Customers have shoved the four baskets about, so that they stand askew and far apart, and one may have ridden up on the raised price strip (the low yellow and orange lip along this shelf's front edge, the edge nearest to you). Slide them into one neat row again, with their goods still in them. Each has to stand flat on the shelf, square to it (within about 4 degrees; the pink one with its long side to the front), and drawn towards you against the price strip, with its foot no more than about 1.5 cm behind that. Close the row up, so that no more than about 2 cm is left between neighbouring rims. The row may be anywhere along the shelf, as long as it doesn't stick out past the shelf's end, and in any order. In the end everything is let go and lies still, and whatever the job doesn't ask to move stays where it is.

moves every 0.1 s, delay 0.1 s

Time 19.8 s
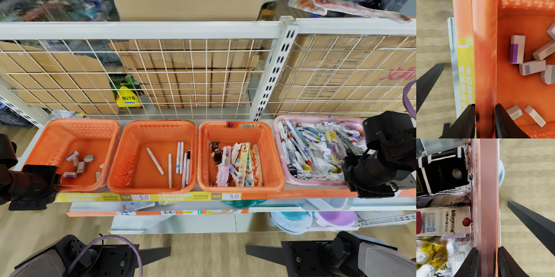C558 R599620280528596504497505400014 L390622279475594523500476597015

R492499477494497503490 L502499488
R493499477493497503490 L502499489
R494499479493498503490 L502499490
R495499479493498503490 L501499490
R494499476493499503490 L501499489
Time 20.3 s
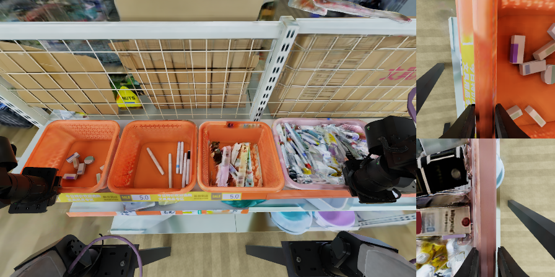C558 R598620278528596505498506400014 L390622278475594523500476597015

R494499476493499503490 L501499490
R494499477492500503490 L501499491
R494499479492501503490 L501499493
R494499479492501503490 L501499493
R494499479492501503490 L501499493
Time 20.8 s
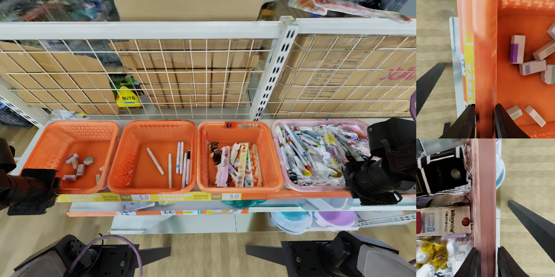C558 R598620277528596507500507400014 L390622277475594523499476597015

R494499479492501503490 L501499493
R494499479492501503490 L501499494
R494499479492501503490 L501499496
R494499479492501503490 L501499498
R494499479492501503490
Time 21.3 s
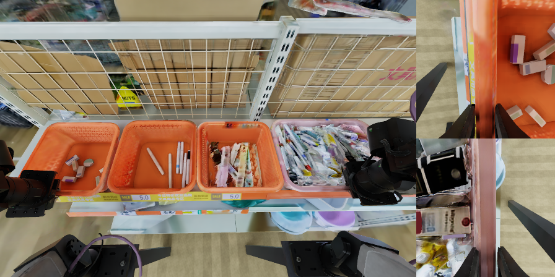C558 R598620277528596507500507400014 L390622275475594522500477597015

R494499479492501503490
R494499479492501503490
R494499479492501503490
R494499479492501503490
R496498485492501503519 L499499500500500500527
R497498491492501503519 L499498500500500500527
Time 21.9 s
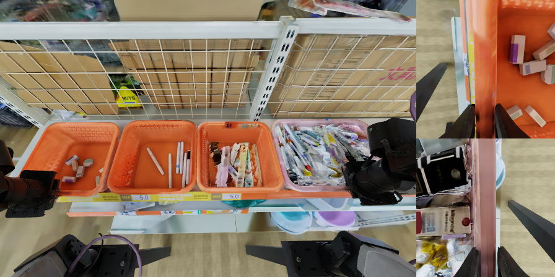C558 R598620277528596506500507400016 L391622275475594522500477597019

R498497494492501502515 L499497501500500500520
R500495503496501501500 L498496504
R501473503 L497473499
R501451502 L497451495
R501434501 L497432491
